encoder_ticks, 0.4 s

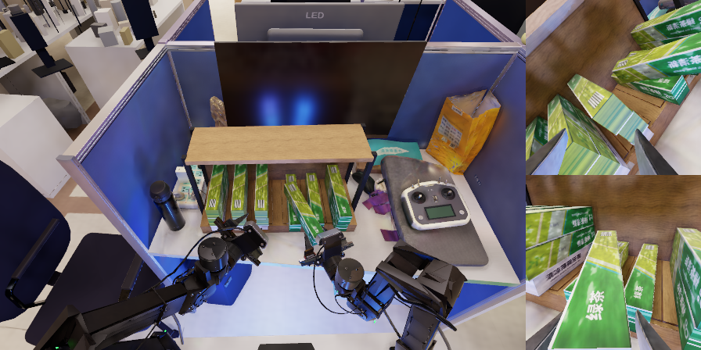R joints 41 103 14 87 24 1, 320 -106 115, 95 32 -7, 32 -95 0, 58. L joints -39 68 25 35 -13 41, 312 83 194, 86 -48 -17, -47 -62 -63, 58. Camera -84 36 849, 66 1 -75, -1 -100 -3
2511,3219,2206,3036,2319,2058,58,1608,2819,2335,2445,1900,2515,58

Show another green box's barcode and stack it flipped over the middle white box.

2499,3231,2231,3015,2300,2057,24,1608,2819,2335,2445,1900,2515,59
